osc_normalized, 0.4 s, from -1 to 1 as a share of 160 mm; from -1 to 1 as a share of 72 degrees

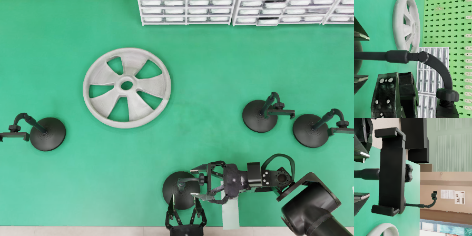R 430 -19 131, -3 98 -18, 100 3 0, 51. L 395 7 81, 98 11 -18, 11 -99 0, 49. Camera 296 13 947, 36 3 -93, 4 -100 -1

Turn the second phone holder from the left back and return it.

[-0.013, 0.203, -0.034, -0.002, -0.005, -0.007, 0.08, 0.185, 0.026, -0.032, -0.001, 0.001, -0.005, 0.09]
